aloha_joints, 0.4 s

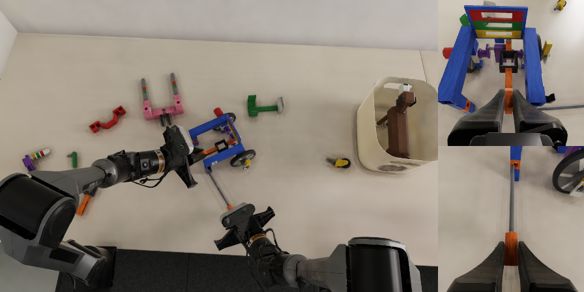R joints 87 99 -21 71 -38 -24, 142 -34 38, 60 38 -70, 56 -83 3, 14. L joints -26 98 -32 63 -32 -33, 286 64 87, 40 -67 -63, -87 -50 -2, 9. Camera -3 0 878, 37 2 -93, 6 -100 0
[-0.449, 1.703, -0.551, 1.107, -0.562, -0.570, 0.09, 1.519, 1.725, -0.369, 1.245, -0.666, -0.427, 0.14]

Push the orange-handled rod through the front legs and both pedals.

[-0.456, 1.763, -0.524, 1.007, -0.576, -0.467, 0.00, 1.519, 1.725, -0.369, 1.245, -0.666, -0.430, 0.00]
